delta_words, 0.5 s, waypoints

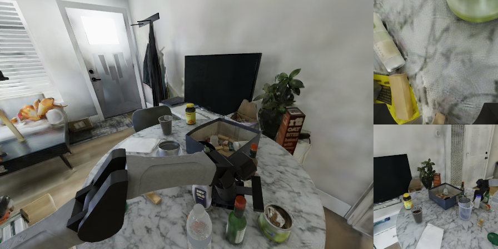R 89 490 342, 25 92 30, -24 36 -90, 38. Camera 511, -2 45 89, 100 5 0

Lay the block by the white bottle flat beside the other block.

R left 2 up 2 away 1 tipaway 0
